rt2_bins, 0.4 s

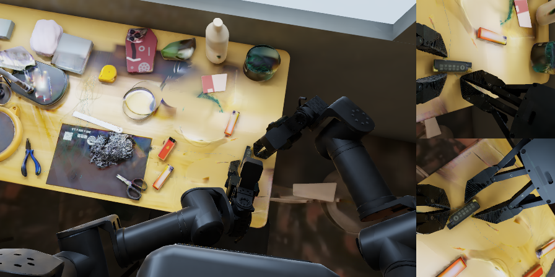R 337 -102 15, -35 33 -88, 69 73 0, 0. L 293 -66 16, 61 -7 -79, -11 -99 0, 31. Camera 179 31 928, 19 3 -98, 17 -98 0

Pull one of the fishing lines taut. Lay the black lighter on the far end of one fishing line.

0 128 125 128 128 128 128 255 128 129 138 128 128 128 169
